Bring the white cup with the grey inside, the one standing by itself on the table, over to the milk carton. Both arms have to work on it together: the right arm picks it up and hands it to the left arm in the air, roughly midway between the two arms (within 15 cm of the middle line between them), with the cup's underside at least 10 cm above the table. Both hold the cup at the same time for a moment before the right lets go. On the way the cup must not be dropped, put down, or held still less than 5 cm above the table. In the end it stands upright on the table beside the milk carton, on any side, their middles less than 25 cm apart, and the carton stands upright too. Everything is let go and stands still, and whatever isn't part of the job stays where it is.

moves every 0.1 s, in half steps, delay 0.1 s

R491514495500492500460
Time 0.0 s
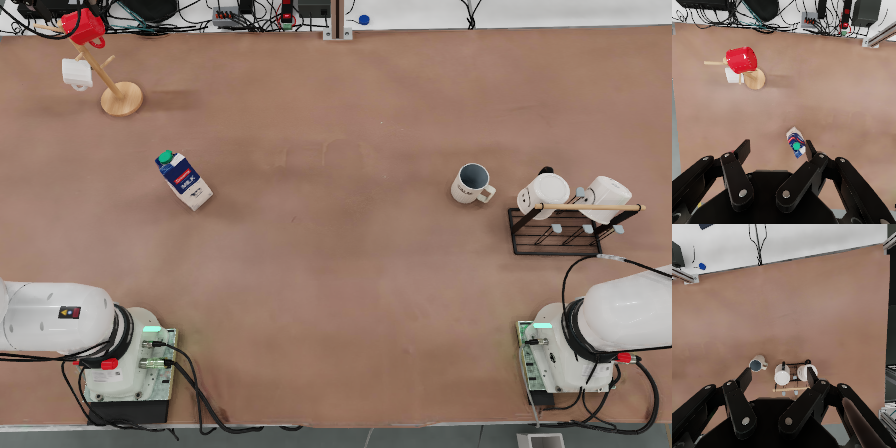C568 R640637416499600498600501490089e636591301 L374645411504600502600496509089e372589291

R481526489500484500460
R462556477500466500460
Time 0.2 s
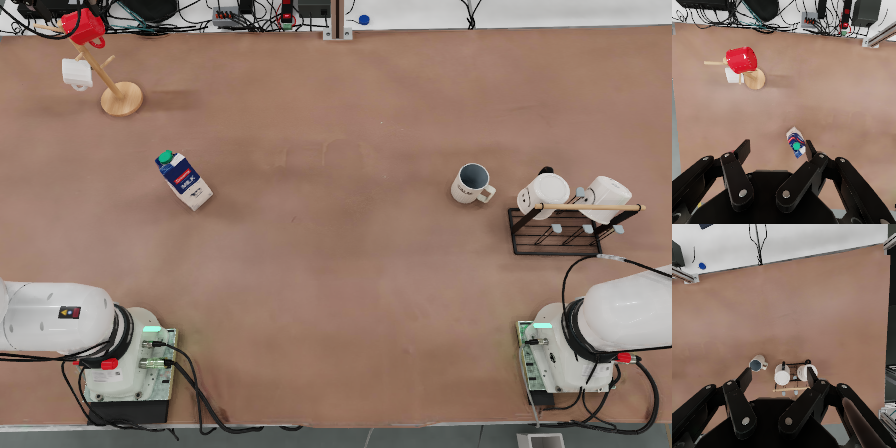C568 R640637416499600498600501491080e636591301 L374645411504600502600496509089e372589291

R447580464502452499472
R431602447502436499489
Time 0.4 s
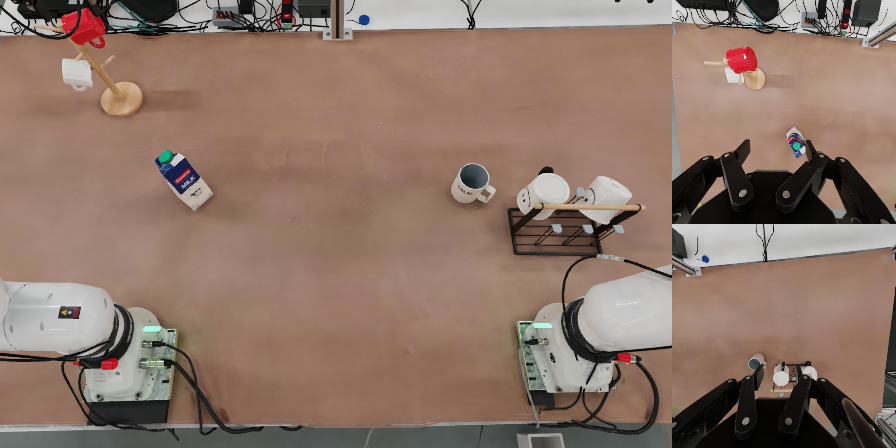C568 R637641416499600498600501499052e636591301 L374645411504600502600496509089e372589291

R424616433504428498500
R422622423504422498500
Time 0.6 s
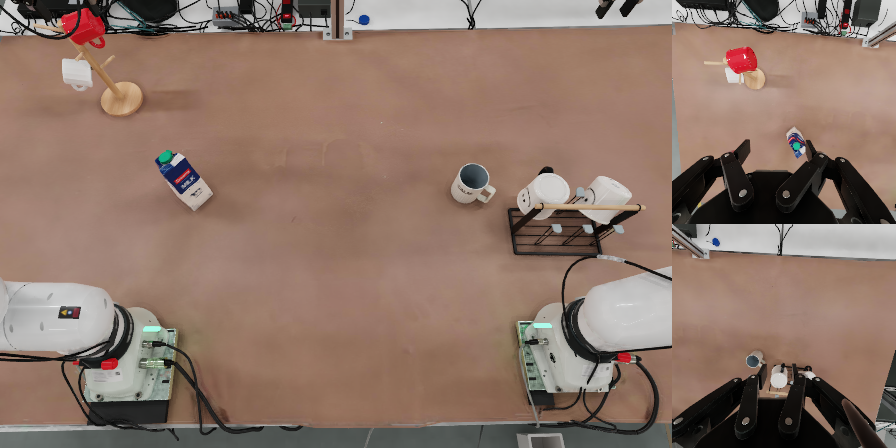C568 R631649414499600497599501515044e635590298 L374645411504600502600496509089e372589291

R423624417504420498500
R426624418505420497500
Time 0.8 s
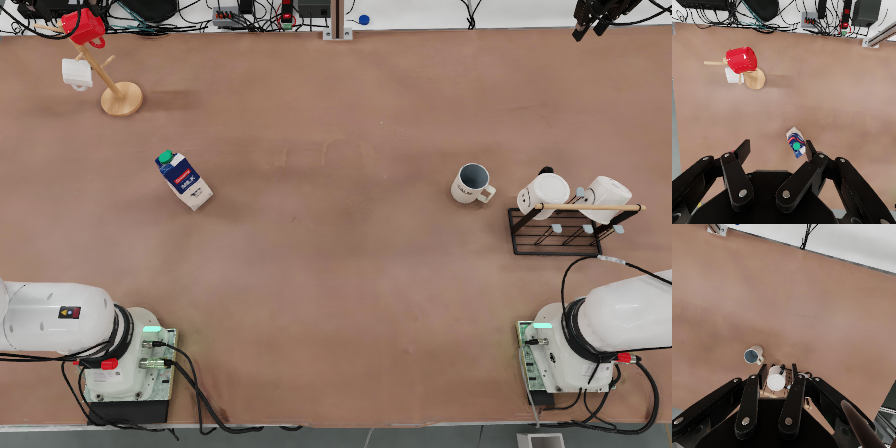C568 R624658411499600497594502535044e634589293 L374645411504600502600496509089e372589291

R428622422505420497500
R429622424505420497500
